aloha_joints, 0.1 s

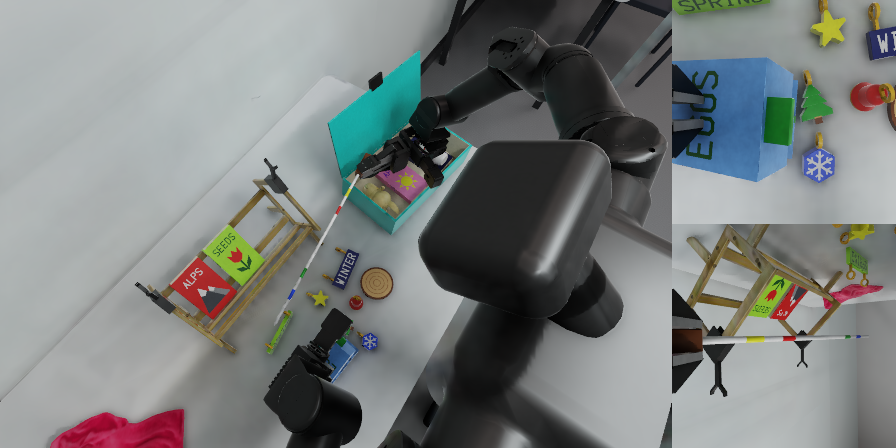R joints 112 -120 -52 -70 41 -26 -71, 391 -277 198, 43 90 0, 0 0 100, 18. L joints -14 57 -67 -142 -23 72 -55, 212 165 108, 0 -19 -98, -100 0 0, 12. Camera 135 202 989, 26 -35 -90, -81 -58 0
[-0.253, 1.001, -1.176, -2.476, -0.399, 1.256, -0.952, 0.11, 1.949, -2.088, -0.912, -1.216, 0.717, -0.457, -1.245, 0.17]

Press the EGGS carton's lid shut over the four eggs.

[-0.264, 0.995, -1.187, -2.477, -0.408, 1.271, -0.964, 0.11, 1.949, -2.088, -0.912, -1.216, 0.717, -0.457, -1.245, 0.00]
